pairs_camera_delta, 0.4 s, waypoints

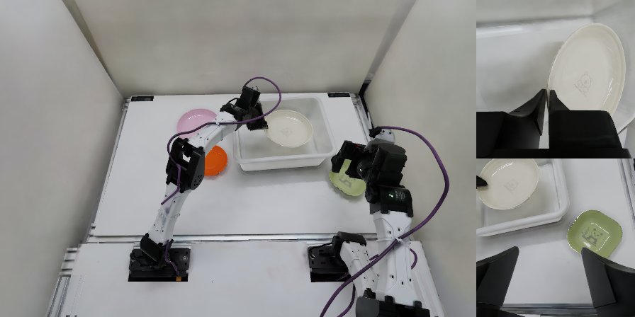R 348 6 836, -1 -48 88, 98 16 10, 87. L 108 -135 1075, 49 -9 87, 84 -22 -49, 6. Camera 967, -1 -52 -85

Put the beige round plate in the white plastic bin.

R: position x=+0 y=+0 z=+0 | L: position x=-4 y=+20 z=+45 rotation rx=+3.8 ry=-3.5 rz=+2.3 grip=-6
